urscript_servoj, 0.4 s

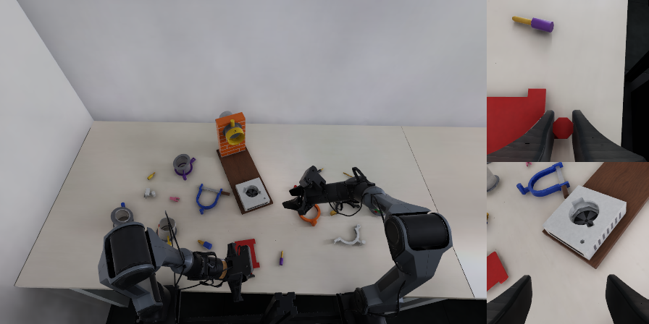R joints -1 98 -47 72 52 -102, 303 -101 113, 17 76 -62, 85 -44 -30, 60. L joints -69 93 -14 22 -25 -7, 84 29 26, 12 -63 -77, -99 -17 -1, 13. Camera -117 41 929, 57 2 -82, 3 -100 0
servoj([-0.0247, 1.7161, -0.8123, 1.2544, 0.9125, -1.7739]) # right
rq_move(100) # right
servoj([-1.1993, 1.6313, -0.2375, 0.3847, -0.4348, -0.1305]) # left
rq_move(220) # left

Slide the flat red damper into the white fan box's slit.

rq_move(98) # right
servoj([-1.0280, 1.5437, -0.4251, 1.2876, -0.1866, -1.0110]) # left
rq_move(255) # left
